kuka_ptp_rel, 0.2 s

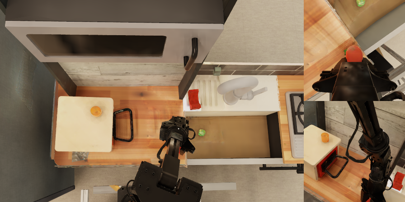R joints -22 20 41 -18 44 25, 185 -117 185, -30 -14 -94, -51 -82 28, 27. Camera 151 0 997, 21 -5 -98, 0 -100 5

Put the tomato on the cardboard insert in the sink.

PTP_REL {A1 -4.18, A2 -0.93, A3 -3.19, A4 -0.93, A5 2.34, A6 -7.68}
GRIP(0.0)
